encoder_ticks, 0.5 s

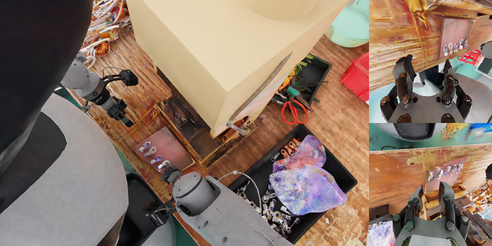R joints 1 -46 -45 -124 -123 -32 6, 198 -78 80, -1 40 -92, -1 92 40, 38. L joints 30 -18 20 -122 -17 19 -9, 212 177 77, 17 -47 -87, -7 -88 47, 70. Camera 145 -192 954, 22 24 -95, 75 -67 0
2056,1522,1534,643,653,1679,2117,38,2385,1840,2277,659,1854,2269,1948,70

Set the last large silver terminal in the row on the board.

2116,1649,1462,649,529,1772,2005,59,2385,1840,2277,659,1854,2269,1948,70
